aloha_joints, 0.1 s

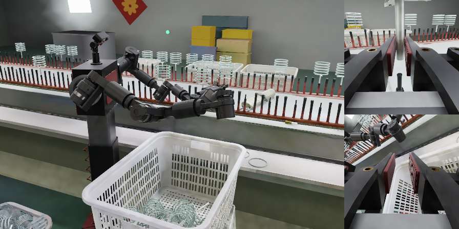R joints -37 45 112 -37 93 127 -43, 566 -293 447, -19 88 -43, 77 -13 -62, 21. L joints 17 99 -42 -30 35 108 -99, 713 361 380, 57 82 0, 82 -57 0, 12. Camera 551 -1715 915, -9 93 -34, 99 10 0
[0.304, 1.724, -0.741, -0.523, 0.610, 1.884, -1.727, 0.14, -0.651, 0.780, 1.949, -0.639, 1.627, 2.210, -0.754, 0.25]

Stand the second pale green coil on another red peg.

[0.300, 1.731, -0.744, -0.503, 0.604, 1.880, -1.738, 0.00, -0.651, 0.780, 1.949, -0.639, 1.627, 2.210, -0.754, 0.27]
